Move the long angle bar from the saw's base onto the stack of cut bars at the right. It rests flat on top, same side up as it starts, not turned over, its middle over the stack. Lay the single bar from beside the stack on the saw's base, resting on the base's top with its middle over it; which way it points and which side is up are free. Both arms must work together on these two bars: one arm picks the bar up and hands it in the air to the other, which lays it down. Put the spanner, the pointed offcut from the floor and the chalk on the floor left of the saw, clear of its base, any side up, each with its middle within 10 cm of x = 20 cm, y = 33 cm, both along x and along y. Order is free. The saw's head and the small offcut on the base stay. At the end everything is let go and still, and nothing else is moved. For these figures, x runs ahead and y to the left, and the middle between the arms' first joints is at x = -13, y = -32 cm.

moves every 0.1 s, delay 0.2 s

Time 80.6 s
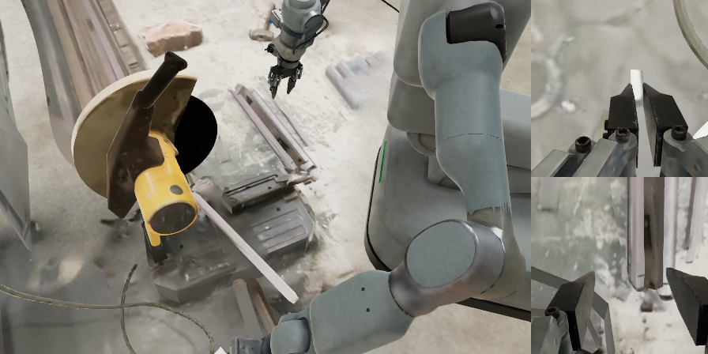C550 R514707499487598515587504549050e561616568 L468761305440580492486500599007e568629316

L493532479499493501494
L497523488499497500494
L499516492
L499507496500499500520
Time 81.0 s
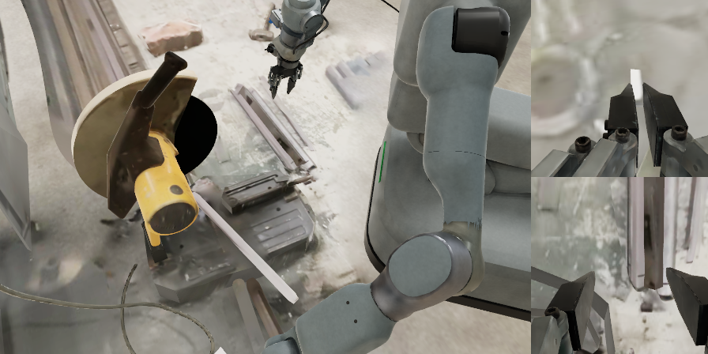C550 R514707499487598515587504549050e561616568 L465772297440579485476500597007e567643323

L501502499500499500520
L503495499500500500517
L505491500500500500505
L509477501
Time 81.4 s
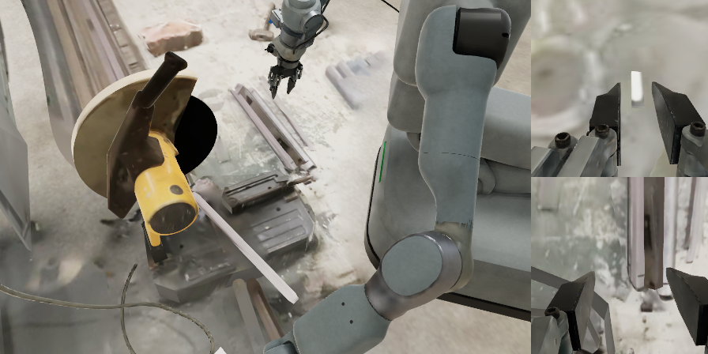C550 R514707499487598515587504549050e561616568 L465775297441579485475500597025e567644324

L512467505
L513457507
L515454510e512449476
L514458509e506450481
